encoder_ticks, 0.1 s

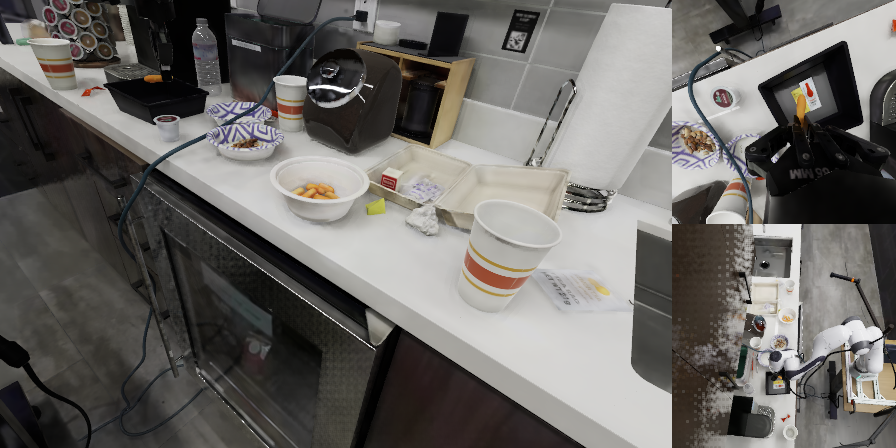R joints -2 20 15 -109 -5 130 34, 610 141 95, 0 3 -100, 33 94 3, 12. Camera 207 -687 304, 66 48 -58, 64 -76 10
2025,2274,2224,809,1994,3522,2439,12

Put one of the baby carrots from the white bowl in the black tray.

2065,2320,2214,836,1958,3536,2523,0
